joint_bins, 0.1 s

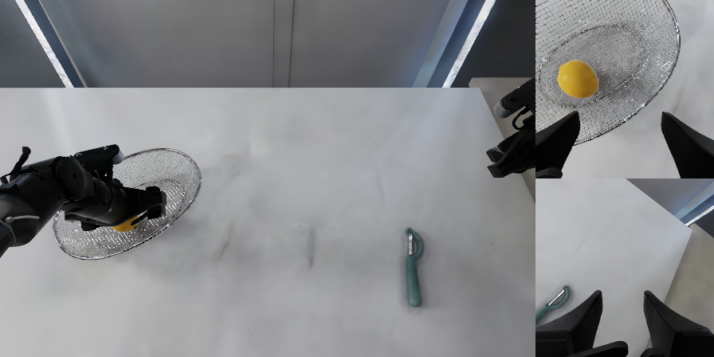R joints -14 85 -73 16 53 -57, 375 -357 245, 55 5 -83, 47 -84 26, 46. L joints 0 82 -48 -15 43 1, 305 275 130, 33 -12 -94, 11 -98 17, 90. Camera -22 32 714, 57 1 -82, 1 -100 0

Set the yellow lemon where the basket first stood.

128 128 128 128 128 128 118 134 129 127 126 128 135 230
